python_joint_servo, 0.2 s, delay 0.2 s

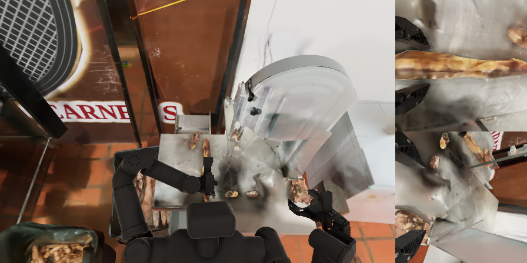R joints 33 -24 -78 -153 -17 72 79, 270 -434 674, 74 31 -60, 40 -92 2, 108. L joints 74 159 62 -129 159 -22 71, 375 -16 530, 39 -1 -92, -2 -100 0, 71. Camera -96 40 1735, 55 -1 -83, 1 -100 1
right.servo_j([0.571, -0.416, -1.355, -2.678, -0.298, 1.254, 1.384])
right.gripper.move(0.108)
left.servo_j([1.285, 2.782, 1.091, -2.246, 2.774, -0.385, 1.243])
left.gripper.move(0.071)

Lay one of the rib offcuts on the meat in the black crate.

left.servo_j([1.276, 2.778, 1.099, -2.251, 2.787, -0.383, 1.251])
left.gripper.move(0.074)
